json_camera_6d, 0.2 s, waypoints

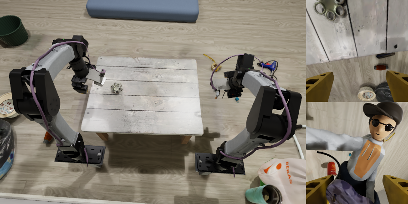R 384 -82 905, 13 6 99, -14 -99 7, 72. L -309 -88 861, -1 46 89, -18 87 -45, 77. Camera 1137, 1 -45 -89
{"right": {"position": [0.384, -0.082, 0.905], "rotation": [-0.982, 0.148, 0.118, -0.140, -0.987, 0.074], "gripper": 0.072}, "left": {"position": [-0.309, -0.088, 0.861], "rotation": [0.983, 0.169, -0.073, -0.184, 0.874, -0.450], "gripper": 0.077}}

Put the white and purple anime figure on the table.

{"right": {"position": [0.309, -0.103, 0.896], "rotation": [-0.952, 0.305, 0.011, -0.302, -0.947, 0.111], "gripper": 0.065}, "left": {"position": [-0.308, -0.088, 0.861], "rotation": [0.983, 0.170, -0.074, -0.185, 0.873, -0.451], "gripper": 0.080}}
